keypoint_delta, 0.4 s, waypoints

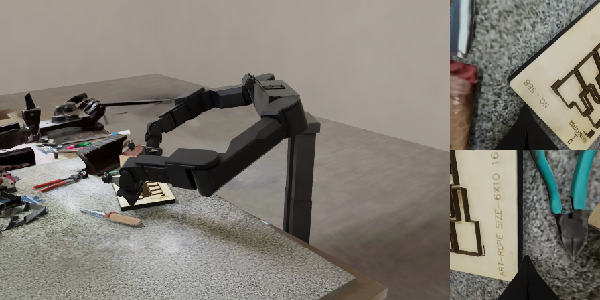R -315 748 1829, -11 95 -28, -35 22 91, 0. L -330 743 1490, -12 92 37, 29 -32 90, 0. Base. Camera 775, 0 34 94, 100 0 0

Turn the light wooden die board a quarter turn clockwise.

R500502500 L500504500501499504499501496 B500500500
